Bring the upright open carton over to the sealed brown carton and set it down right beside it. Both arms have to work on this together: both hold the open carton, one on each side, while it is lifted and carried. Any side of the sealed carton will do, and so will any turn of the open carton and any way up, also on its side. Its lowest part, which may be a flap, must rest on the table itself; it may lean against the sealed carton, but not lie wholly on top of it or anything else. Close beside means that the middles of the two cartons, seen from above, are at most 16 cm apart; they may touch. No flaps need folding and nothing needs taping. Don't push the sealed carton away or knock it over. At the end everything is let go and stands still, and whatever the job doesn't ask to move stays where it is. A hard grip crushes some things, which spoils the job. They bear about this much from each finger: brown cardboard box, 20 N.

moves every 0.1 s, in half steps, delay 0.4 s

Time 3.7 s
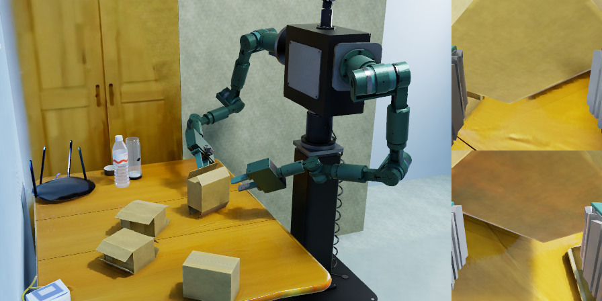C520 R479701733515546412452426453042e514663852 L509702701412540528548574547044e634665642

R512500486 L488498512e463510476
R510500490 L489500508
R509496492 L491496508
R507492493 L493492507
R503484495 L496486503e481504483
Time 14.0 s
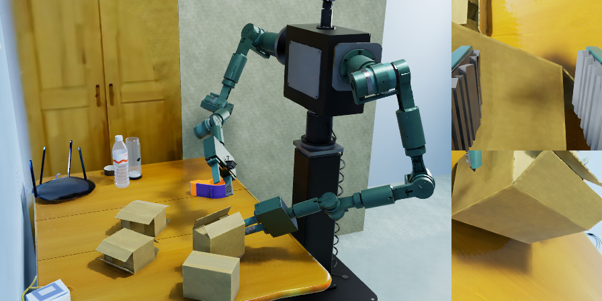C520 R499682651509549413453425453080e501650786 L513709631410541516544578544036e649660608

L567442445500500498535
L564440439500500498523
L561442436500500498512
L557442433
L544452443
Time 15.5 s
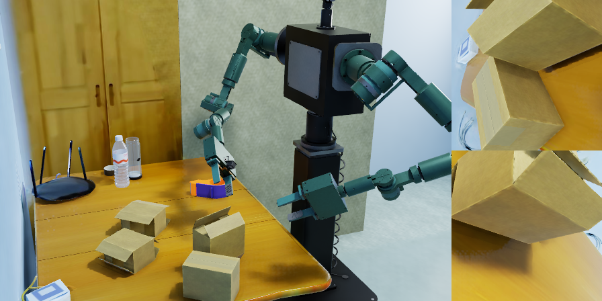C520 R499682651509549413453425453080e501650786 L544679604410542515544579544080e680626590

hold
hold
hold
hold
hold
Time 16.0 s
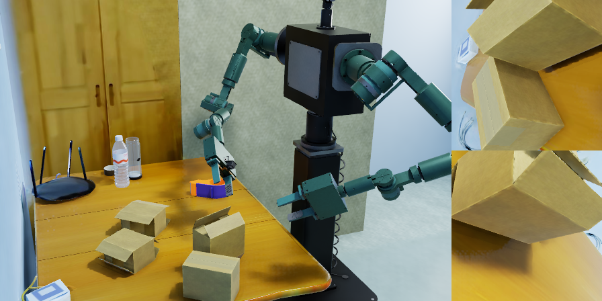C520 R499682651509549413453425453080e501650786 L544679604410542515544579544080e680626590

hold
hold
hold
hold
hold
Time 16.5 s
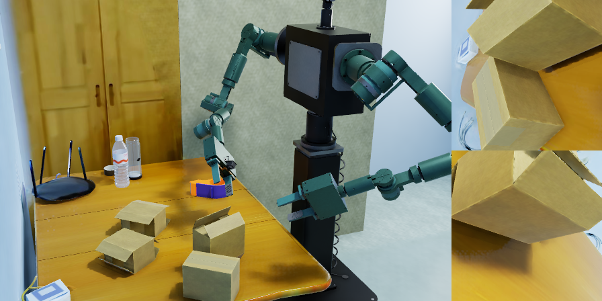C520 R499682651509549413453425453080e501650786 L544679604410542515544579544080e680626590

done
